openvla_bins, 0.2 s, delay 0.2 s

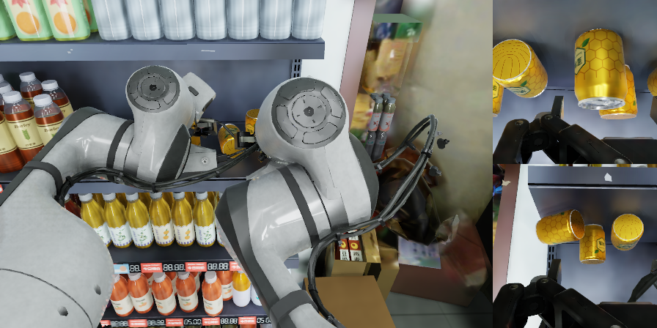R 53 -40 633, -1 2 100, -100 2 -2, 88. L -147 -69 756, -7 9 99, -100 6 -8, 89. Camera 474, 0 -82 -57

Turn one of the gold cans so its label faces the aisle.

128 128 128 128 128 128 253 126 130 144 128 128 128 255
